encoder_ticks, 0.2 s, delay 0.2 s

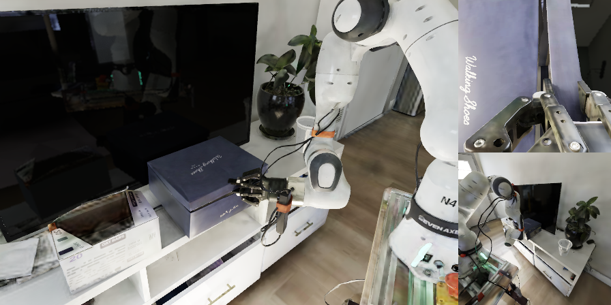R joints -35 50 12 -143 132 91 -105, 508 19 335, 93 37 -4, 4 1 100, 28. Camera 164 679 918, 41 -75 -53, -86 -50 5
1648,2612,2182,422,3553,3082,854,28

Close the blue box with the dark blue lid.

1646,2643,2170,439,3520,3047,851,0
